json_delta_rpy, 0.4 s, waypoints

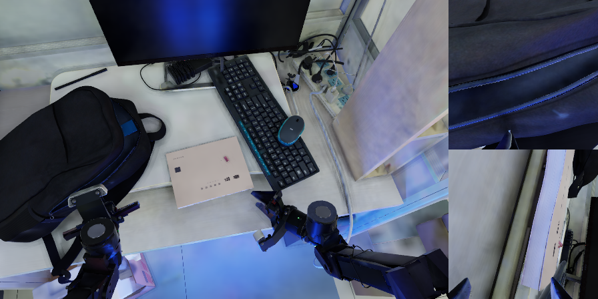R 415 -145 65, 70 61 -37, 28 25 93, 58. L 483 247 118, 89 24 -39, 25 -97 -3, 0. Camera 226 -8 807, 43 -9 -90, -19 -98 1

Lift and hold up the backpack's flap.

{"right": {"position": {"x": -0.3, "y": -0.1, "z": 0.9}, "rotation": {"roll": 0.4, "pitch": -0.1, "yaw": -0.1}, "grip": 0.68}, "left": {"position": {"x": 2.3, "y": 25.4, "z": 27.3}, "rotation": {"roll": 3.3, "pitch": -16.0, "yaw": 3.0}}}
